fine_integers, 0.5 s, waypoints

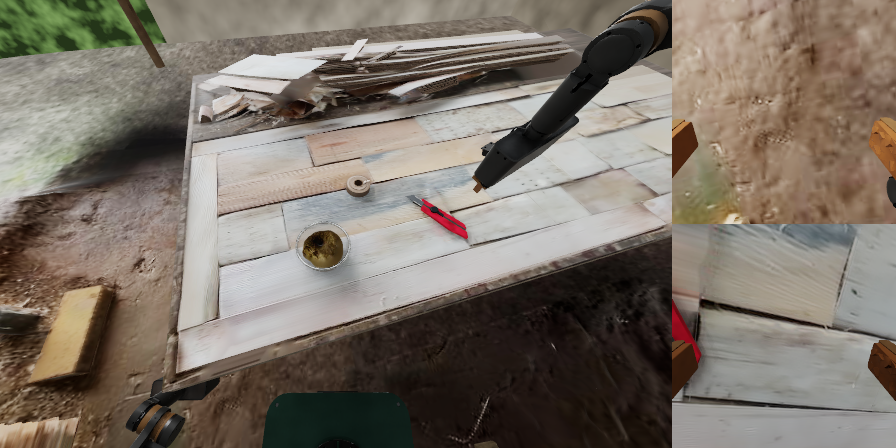R 677 -355 115, 22 -13 -97, 48 -85 22, 72. L 315 437 -406, 29 4 -96, 0 -100 -5, 72. Base. Camera 307 1 496, 55 0 -84, 0 -100 0
67688,-35505,11521,28467,7705,2671,7200,31547,43674,-40588,-30625,92,-4576,7200,0,0,0

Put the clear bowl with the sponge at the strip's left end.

60015,-9026,8626,32735,6168,241,7200,31660,43635,-40591,-30629,109,-4601,7200,5,27,-8
